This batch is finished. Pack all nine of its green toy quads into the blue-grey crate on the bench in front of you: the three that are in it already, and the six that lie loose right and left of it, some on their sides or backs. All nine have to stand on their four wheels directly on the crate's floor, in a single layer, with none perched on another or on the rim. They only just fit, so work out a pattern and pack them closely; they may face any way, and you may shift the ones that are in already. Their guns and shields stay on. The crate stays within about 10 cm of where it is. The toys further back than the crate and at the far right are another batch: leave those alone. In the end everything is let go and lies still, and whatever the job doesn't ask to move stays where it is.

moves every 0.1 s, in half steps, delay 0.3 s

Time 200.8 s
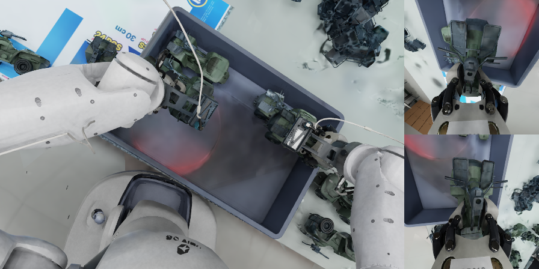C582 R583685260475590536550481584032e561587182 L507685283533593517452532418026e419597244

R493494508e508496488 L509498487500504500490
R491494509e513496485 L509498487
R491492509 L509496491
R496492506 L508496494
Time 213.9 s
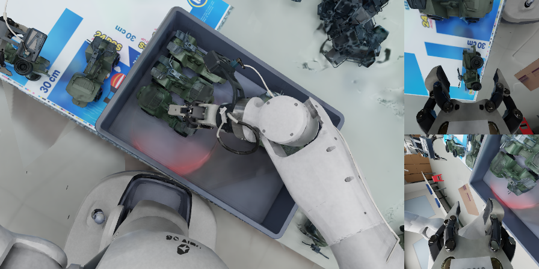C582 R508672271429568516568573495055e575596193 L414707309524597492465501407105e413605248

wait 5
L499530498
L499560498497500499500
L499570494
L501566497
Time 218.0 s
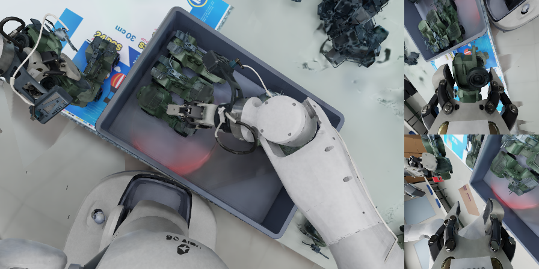C582 R507672271429568516568573494055e575596193 L452678283547588489423535447081e415584222

L562484461510528484490
L562486461510528484490e479508492
L562492461510530484490e480510500
L565496460510530482490
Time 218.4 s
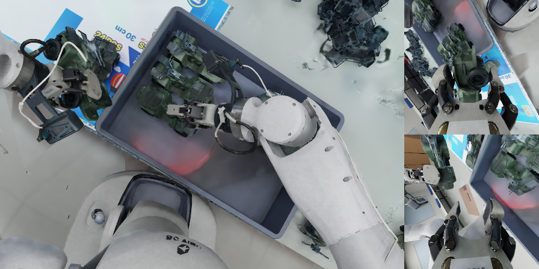C582 R507672271429568516568573494055e575596193 L464675275553583485418547467081e412584219

L562508461510530484490
L559516460509530485490
L552524464507526486490
L540528473506522489490
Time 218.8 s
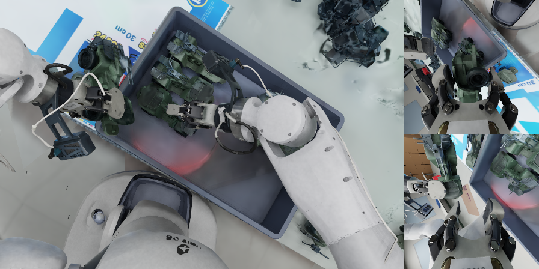C582 R507672271429568516568573494055e575596193 L476675268558579479419557489081e409586220

L530526478505518491490
L517514488504510494490
L513512490502508495490
L514514492502510495490
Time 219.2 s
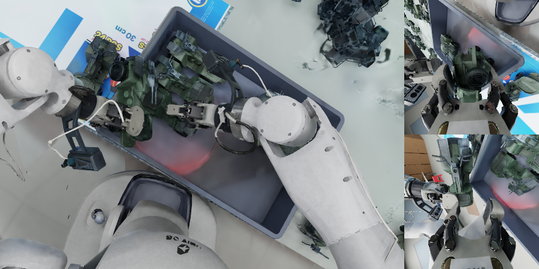C582 R507672271429568516568573494055e575596193 L484681262561575474423564505081e409588225

L515514489502510495490
L512512492502506495490
L510510493501506497490
L508508494501506497490
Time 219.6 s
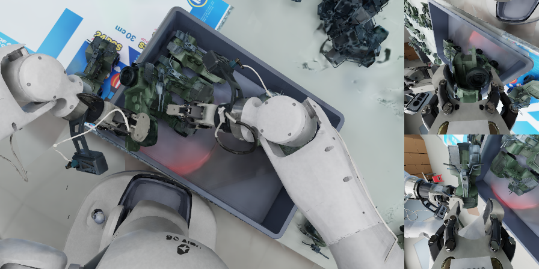C582 R507672271429568516568573494055e575596193 L487683261561574471426566511081e410590228

L509508496503506497490
L510508498503504497490
L509506496501504497490
L505502496
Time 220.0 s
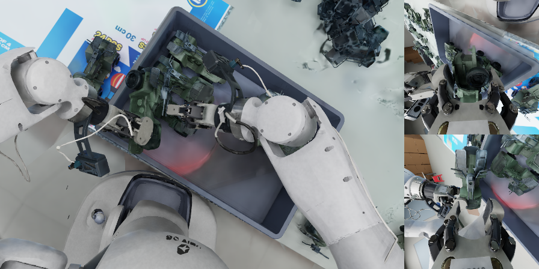C582 R507672271429568516568573494055e575596193 L488686260561573470428567515081e410591230

hold
hold
hold
hold
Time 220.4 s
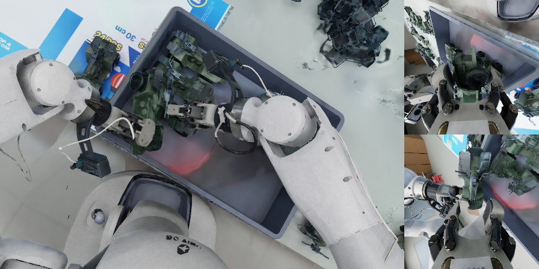C582 R507672271429568516568573494055e574596194 L489687259561573469428568517081e410591231

R484520503
R466540507496502502500
R456548504
R459542507
R464534508
R468530506e496520526
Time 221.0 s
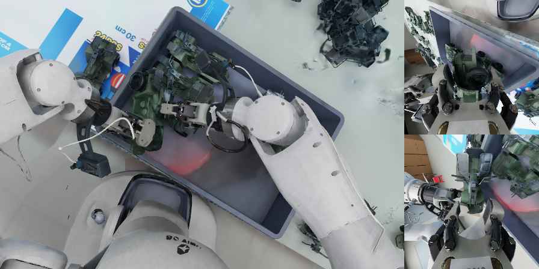C582 R502678272429568516568573492055e572598197 L489687259562572469429568517081e410591231

R474526505e499520522
R476522504
R486512504500500500460
R494504501501498502460
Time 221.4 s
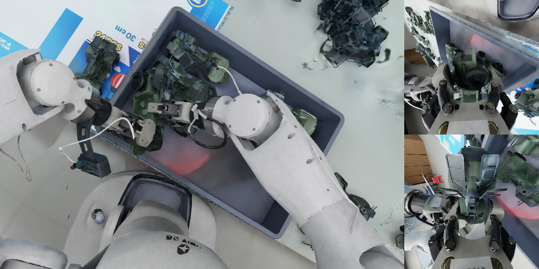C582 R496684274429568516568573492055e570601202 L489687259562572469429568517081e410591231

R496500500501498502460 L501500502500500500460
R492496497499498503471 L502500504500500500460
R492496497499498503471 L501500502500500500460
R492496497499498503471
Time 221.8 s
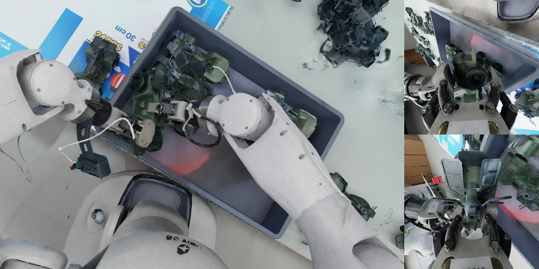C582 R495686275429568517568573492029e569602204 L489687259562572469429568517079e410591231

R491496495 L501498502500500500522
R493496494 L501498502500500500521
R514496478502488495490 L484480503500500500524
R543500465506478484473 L462464504500500500510
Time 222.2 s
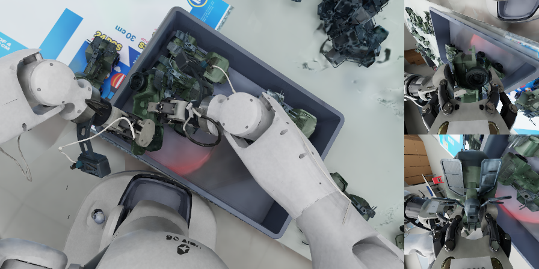C582 R495686275429568516568573492029e569602203 L489687259561572469429568517081e410591231

R561496464509476481473 L450454511503498501507
R560494462508476483473 L447452513504498505500
R538496478504486489490e518490481 L465468509
R540498477506486489490e520490480 L467490524507500510500
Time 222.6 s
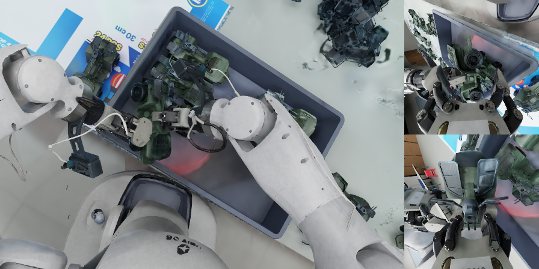C582 R500686268433574508574567505027e570600201 L484680259561572468429568518107e408590227

R550496464509478485490 L456504538508502518500
R560494458507474481490 L455514551511502519500
R563494459507476481490 L460526553511502519500
R561496459509476481490 L467534552509504520500
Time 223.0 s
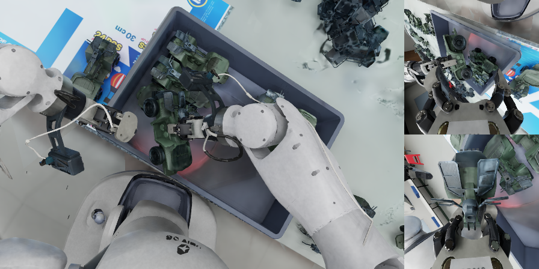C582 R509686261440580502579559519027e572597196 L476676264556578472425562522108e407588223

R562496457509474481490 L471536553512504521500
R560496458509474481490e526486464 L473538552512502521460
R563496459507476481490e529488463 L472538550509504520460
R555494456508474483490 L472540550509504520461
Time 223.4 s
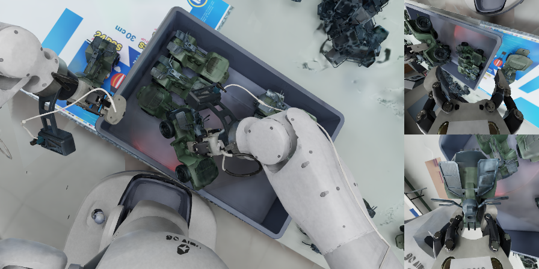C582 R521686251452588495580546538027e574593189 L469682275544587478417549528108e412588227

R557496457509474481490 L475542551511502519480
R559496456507474481490 L477542550512502521491
R560496458507474481490e521490455 L474544549510504522500
R562496457509476481490e525492454 L476544548509504520500e529516535
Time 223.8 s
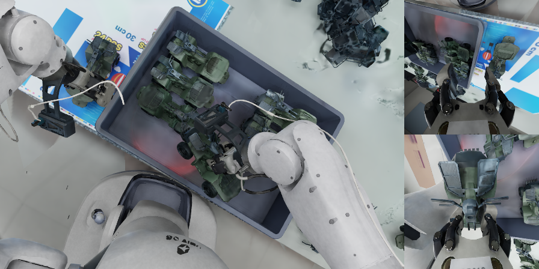C582 R533686242466594492576532556027e577590181 L464689285531594484412534534058e419588233

R556496455508474483490 L476544548511504519500e527518536
R532496473505484491490 L486526528506502513500
R530496478505488491490 L487522524505500511500
R537498475506484489490 L484526532506502513500
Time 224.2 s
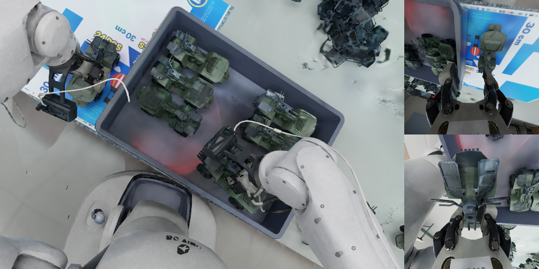C582 R545685233481598492567519572027e580588173 L459698296517598492410519539056e426590240

R537498475504486489490 L483528530506502513500
R520498486504492494490 L490516516504500509500
R517498488504494494490 L491512513503500507500
R520498486502492495490 L490514516503502507500
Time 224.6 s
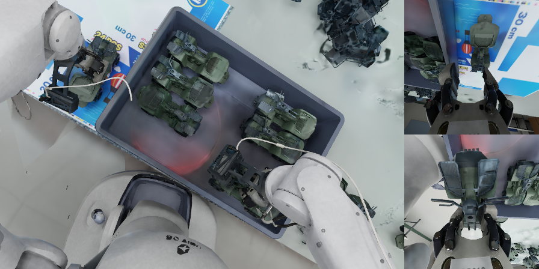C582 R552685228489599493560512579027e582587167 L457702301509599496409510541056e430592243

R518498487502492495490e519506483 L490516516503502507500
R517498490502494495490e518506485 L491512513502500505500
R512498492503496497490 L492510510502500505500
R512498492503496497490 L491510509
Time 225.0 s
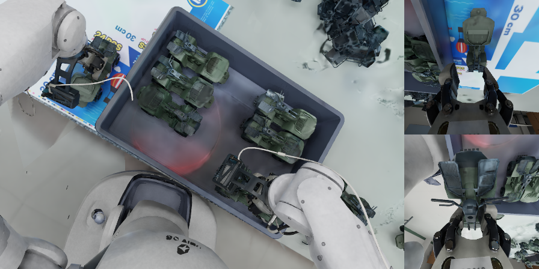C582 R555685226493600494556509582027e583587164 L456705304505600498409505542056e433594245

R512498492503496497490 L493510508501500506500
R513500494503496497490 L493508510
R511500495 L493506508502500504500
R505498498 L493506503
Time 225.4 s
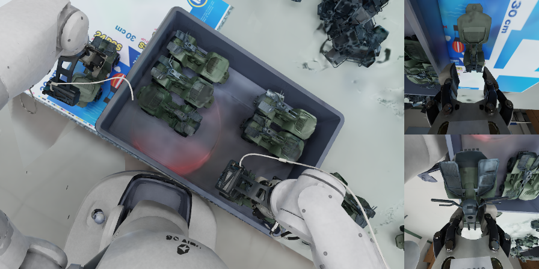C582 R557685224496600495553506584027e585588161 L455706306502600500409502542056e434595247

R504498500 L494504501
L495504498
L495502498
L495502498
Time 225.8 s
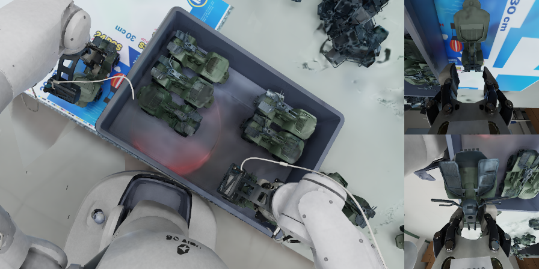C582 R558685223497600495553505585027e585588160 L455707307501600501409501542056e435595247

L495502498
L495502498
L495502498
hold
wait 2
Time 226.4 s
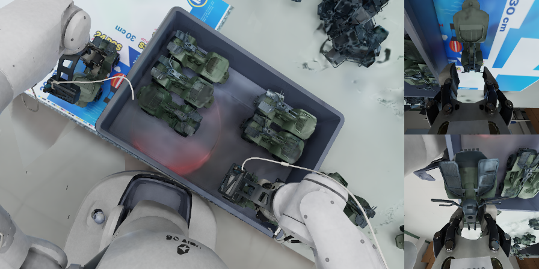C582 R559685223497600496553505585027e585588160 L454707307501600500409501542056e435595248

hold
R499508503499504498490 L500530500
R498516505501510497490 L498558501
R499542503499508498490 L499568498
R499562498 L503562501
R499572494 L503554503
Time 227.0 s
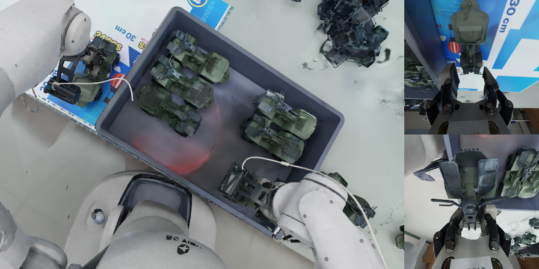C582 R559686224498600497556504583027e585588162 L454713307500600500409500542056e435598249

R499572494e521520547 L503546501
R499572494e525524550 L503538501
R495572494 L503534503
R498568495 L504520505502502499460
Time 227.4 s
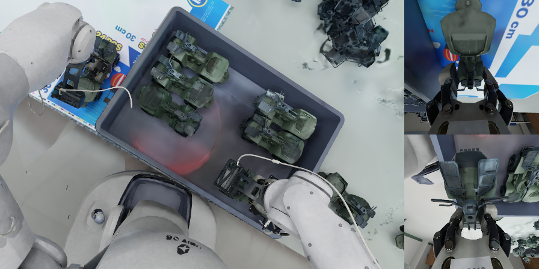C582 R559699225499600497557503582027e586590169 L453724307500600500409500542056e437604254

R499562494 L503506503502502499460
R499554494 L499502503501500502460
R499548494 L497504499501500502467
R499542494e514524531 L499504498500500500468
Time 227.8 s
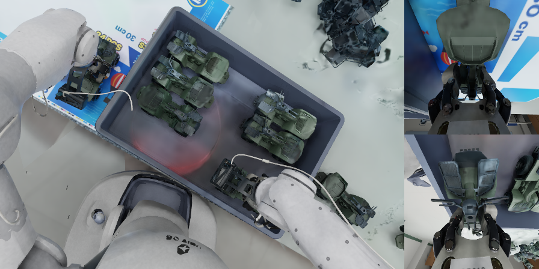C582 R559712225498600497557504582027e589594178 L454728308501600501409501543034e438606256

R499538494e515524528 L498504496500500500470
R496532495 L500488496498500501471
R497528497 L500470496498500501471
R499524498 L503450501
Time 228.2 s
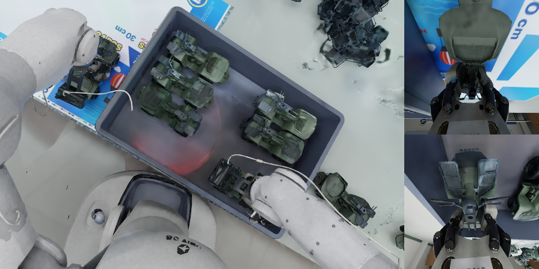C582 R559721224499600497557504582027e590597185 L454728308500600501409500542030e438606256

R502522499 L504442505501500497474
R502514499500500500515 L504436505503500497474e480468474
R500506500500500500515 L502432505504500498474
R500502500500500500519 L504430505502494499490
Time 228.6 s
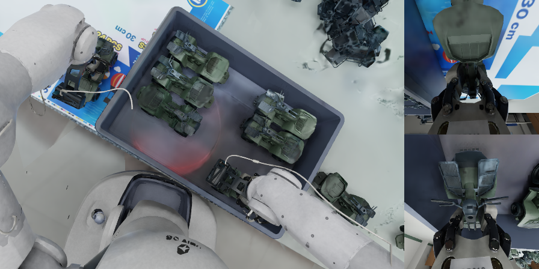C582 R559725224498600496557504582027e591600188 L454720307500600500409500542027e436602253

R499502498500500500509 L507432506502486499490
R499474498500500500506 L505436506502480499490
R499446498 L504440505502476499490
R504424500 L506440504503474501490
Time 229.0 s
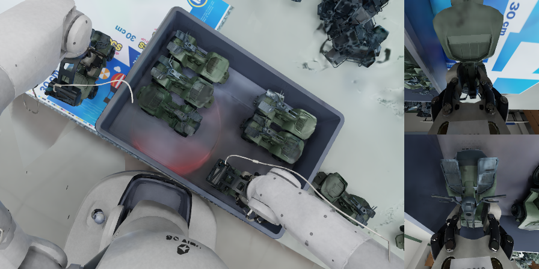C582 R559726224498600497557504582047e591599187 L453708306500600499407500538027e434596248

R510416498e522480427 L507442501503474501490
R532438488504500498505e536494424 L511442500503474501490
R546460479504498500505 L512444497503474501490
R558478467500500500505 L516444493503476501490
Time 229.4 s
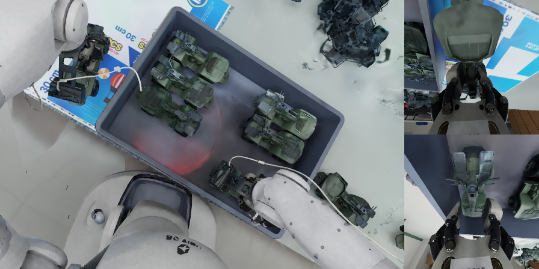C582 R560713222498600495557505582049e593596178 L454697306499600499402499519027e434591243

R562486468 L518446487502476499490e497480473
R563492465 L524456480502476499490e498480472
R563494465502500499500 L531462475502476499490
R561496466e539532425 L533472472501476502490
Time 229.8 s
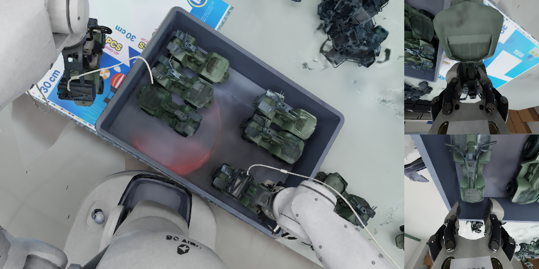C582 R571707217498600497555504583055e600597163 L456686303498600499400498500027e435587238

R561498466e537538426 L535480471503478501490
R560500467501502502540 L535490467502478499490
R561500466503500501540 L536494464500478500490
R561500466502500499536 L535498465501478502490
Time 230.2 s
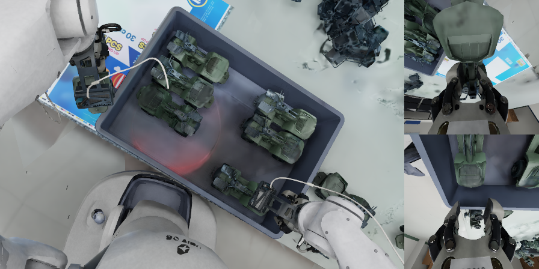C582 R584706210499600497555503584055e606602149 L462681297497600499402497480027e437583233

R561500464500502500517 L535500467503478501490
R563500465500502500507 L535502467500478500490
R565502469 L536502464500480500490
R563502469 L535502465501478502490e559482465
